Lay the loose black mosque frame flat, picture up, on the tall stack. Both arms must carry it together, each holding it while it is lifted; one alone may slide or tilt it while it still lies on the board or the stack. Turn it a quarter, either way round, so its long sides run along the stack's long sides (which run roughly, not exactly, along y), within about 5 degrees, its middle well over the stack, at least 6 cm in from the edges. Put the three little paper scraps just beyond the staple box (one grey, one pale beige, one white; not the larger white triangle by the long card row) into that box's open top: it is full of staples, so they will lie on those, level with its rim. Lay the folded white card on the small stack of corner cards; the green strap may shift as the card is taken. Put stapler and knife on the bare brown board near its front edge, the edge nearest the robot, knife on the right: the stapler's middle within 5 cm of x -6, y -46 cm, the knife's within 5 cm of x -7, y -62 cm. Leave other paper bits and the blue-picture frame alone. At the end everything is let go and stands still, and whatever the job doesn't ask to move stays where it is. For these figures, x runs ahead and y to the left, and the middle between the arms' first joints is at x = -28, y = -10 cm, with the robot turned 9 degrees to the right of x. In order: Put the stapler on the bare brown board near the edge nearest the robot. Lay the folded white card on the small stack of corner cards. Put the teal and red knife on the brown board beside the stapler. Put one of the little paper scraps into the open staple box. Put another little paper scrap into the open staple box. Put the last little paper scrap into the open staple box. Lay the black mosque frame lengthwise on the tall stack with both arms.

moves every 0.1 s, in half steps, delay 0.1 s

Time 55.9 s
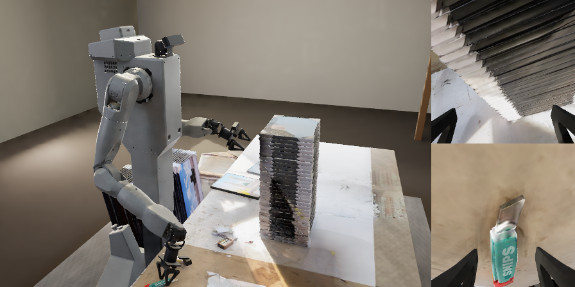C520 R446784581476593471553488416055e377693655 L545683739588537470457534416090e404684806

hold
R511460513
R523418523
R546426532502500495472
R550460533504500494472
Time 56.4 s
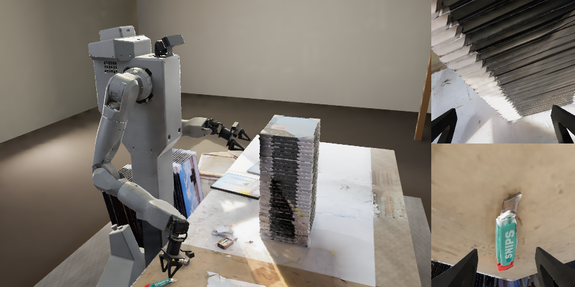C520 R450775586476593472553488416049e376693656 L545683739588537470457534416090e404684806

R548482538507502495484
R559490547506502494500e542510534
R564496547506504494500e551512541
R566502555510504492500
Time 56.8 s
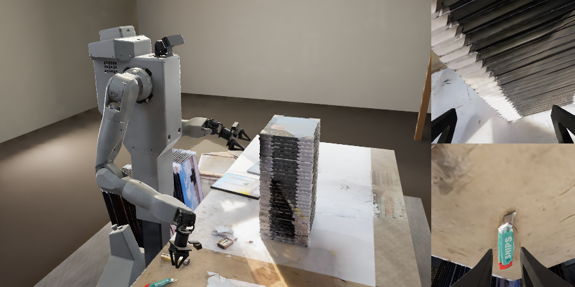C520 R459771592479594475551489415027e380694659 L545683739588537470457534416090e404684806

R564502549511504494500
R561500546509502495500
R562500543507502495500e552504532
R564502547507504495500e556504537
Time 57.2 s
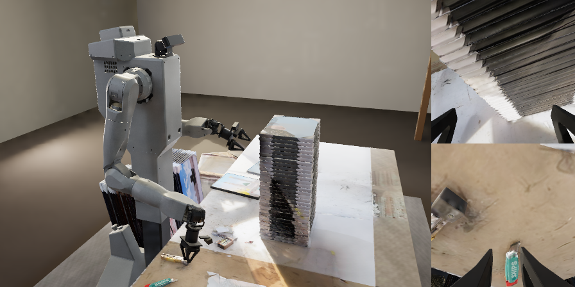C520 R471771602482596481549492413027e389695664 L545683739588537470457534416090e404684806

R567504557511504494500
R563502552509504495500
R561500546507504495500
R561500546509502495500
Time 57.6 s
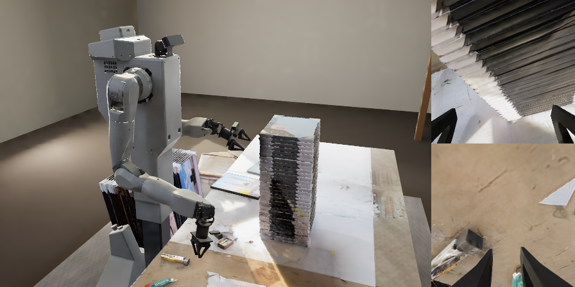C520 R483772611485598487547496412027e399696670 L545683739588537470457534416090e404684806

R563500550509502495500
R564500547508504493500
R564502549508504493500
R563502550509502495500
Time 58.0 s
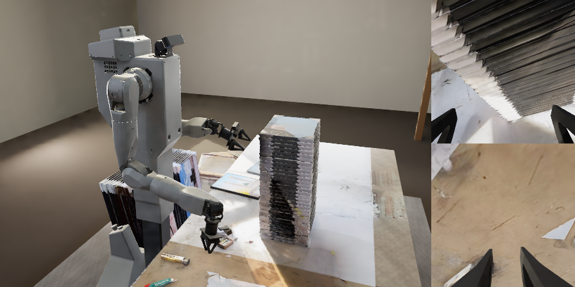C520 R494772621488599493545499411027e407695673 L545683739588537470457534416090e404684806

R564500549507502495500
R566498546507502495500
R564500547509504495500
R564502547508504493500
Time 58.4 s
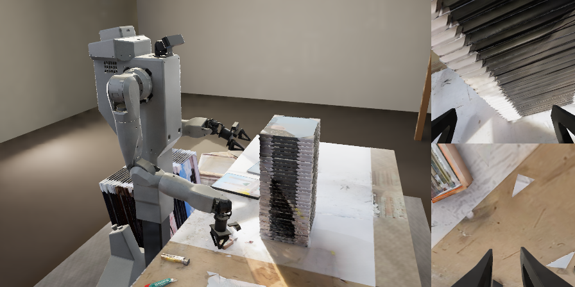C520 R506773630491600498544502410027e416694676 L545683739588537470457534416090e404684806

R559504545507502495500e537492502
R548504538505502496500e530494495
R536504523503502497500
R518502504
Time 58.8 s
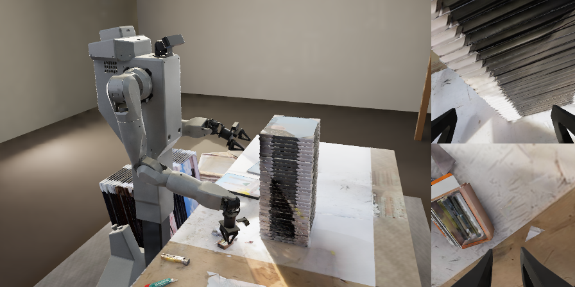C520 R517774640494600503543505410027e423692678 L545683739588537470457534416090e404684806

R510512505
R510518509
R508520510504500499500
R507516508e505500490
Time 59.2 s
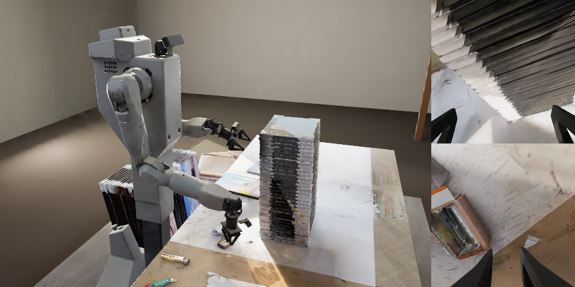C520 R519776641495600503542505410027e426691678 L545683739588537470457534416090e404684806

R505514502e503500486
R503514497
R502514495
R503512497
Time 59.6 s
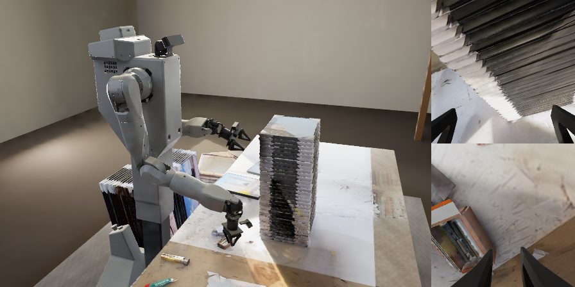C520 R521779643496600505543506410027e427691677 L545683739588537470457534416090e404684806

R504506499
hold
hold
hold
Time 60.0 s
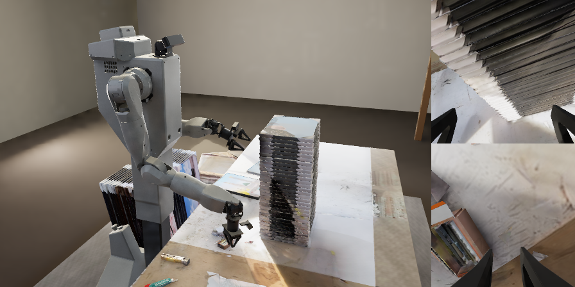C520 R521780642495600504543506410027e428691677 L545683739588537470457534416090e404684806

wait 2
R497506503500504500500
R493514505500508500500
R493516509
R495520508
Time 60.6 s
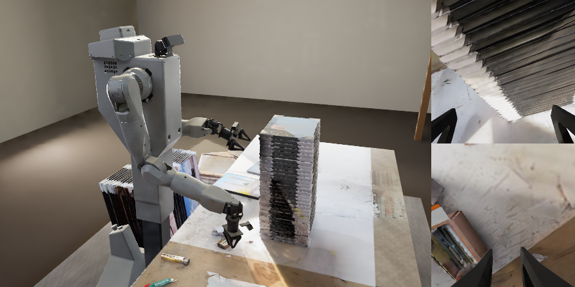C520 R521781642496600504540505409027e428691678 L545683739588537470457534416090e404684806

R498522505
R496524501e502500487
R500522500e503500484
R500514494
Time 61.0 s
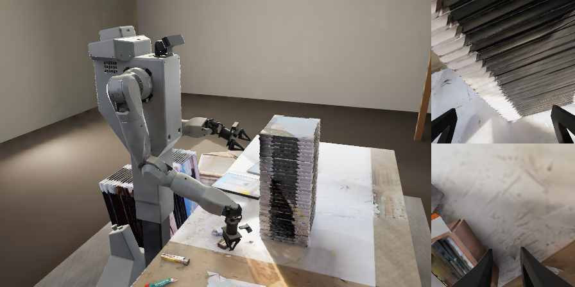C520 R520786645496600506539507408027e429690678 L545683739588537470457534416090e404684806

R497510491
R495510491
R493510492
R492510495
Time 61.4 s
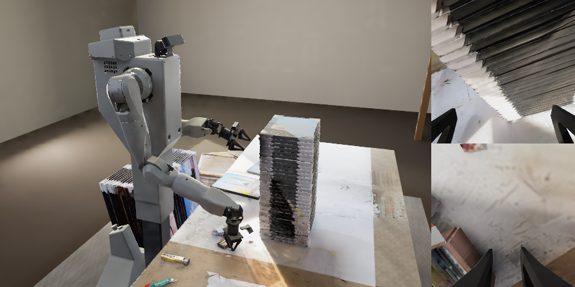C520 R522786644496600505539506408027e430690677 L545683739588537470457534416090e404684806

R492510495
R492510495500500500489
R492508495498500501489
R491508499501498502494
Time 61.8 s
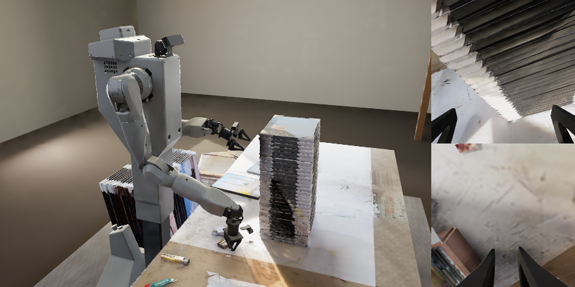C520 R522786643497600505539506408019e430690677 L545683739588537470457534416090e404684806

R490508502
R489508500
R489508500
R489510500499500503495
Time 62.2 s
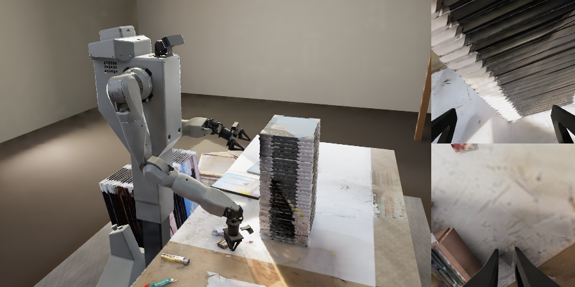C520 R522786643497600505539506408015e430690677 L545683739588537470457534416090e404684806

R490512502499500503495
R488512502
R490510502
R490510502
